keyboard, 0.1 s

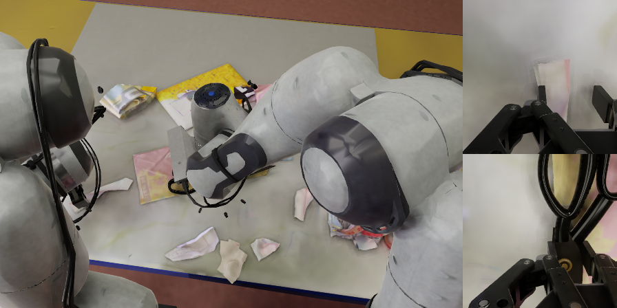R -36 933 483, 0 100 1, -19 -1 98, 31. L -385 949 441, 0 100 -1, -49 1 87, 52. Camera 968, 0 86 51, 100 0 0

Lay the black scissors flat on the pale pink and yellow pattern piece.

R> x31 L> x1
